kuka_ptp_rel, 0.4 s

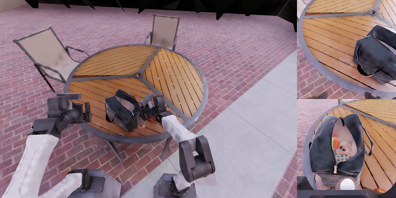R joints 20 94 63 -4 -29 -19, 392 -37 201, 51 69 -51, 81 -59 0, 55. L joints 6 60 67 -48 0 0, 276 279 307, 76 7 -65, 10 -100 0, 74. Camera -56 -70 883, 65 0 -76, 5 -100 3

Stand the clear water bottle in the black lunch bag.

R: PTP_REL {A1 0.85, A2 2.24, A3 0.49, A4 2.05, A5 0.76, A6 0.45}
R: GRIP(53.9)
